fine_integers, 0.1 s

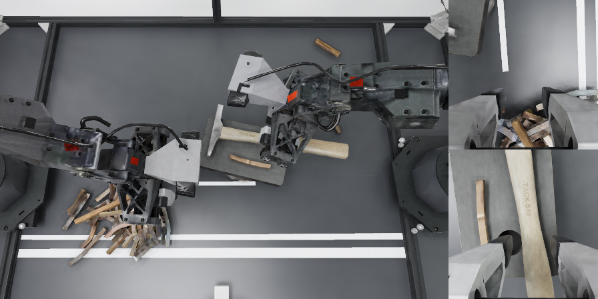R 73 -86 152, 10 30 -95, 95 -30 1, 32. L -24 82 138, -2 -34 -94, -100 5 0, 31. Camera -131 -13 704, 29 1 -96, 0 -100 -1
7294,-8572,15248,-23627,-17382,-3876,3167,-2375,8212,13844,19798,-20742,3519,3095

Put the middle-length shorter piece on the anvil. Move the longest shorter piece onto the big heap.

10771,-10807,14881,-24116,-16966,-3706,3220,-1000,4347,14725,19169,-21102,3410,3154
